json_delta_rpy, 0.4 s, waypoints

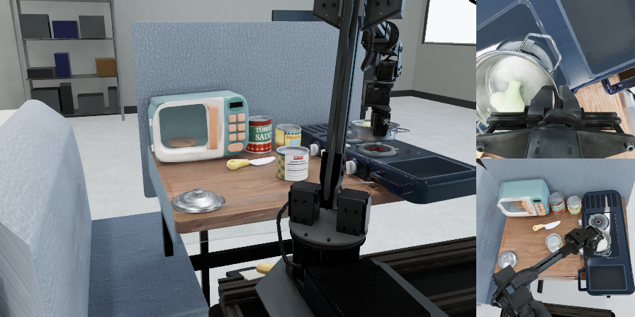R 266 -237 98, 7 -2 -100, -94 34 -7, 10. Camera -432 226 290, 92 -23 -30, -24 -97 0

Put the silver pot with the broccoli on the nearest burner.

{"arm": {"position": {"x": 1.7, "y": -9.1, "z": -1.9}, "rotation": {"roll": -1.6, "pitch": -1.8, "yaw": -0.5}, "grip": 0.00}}
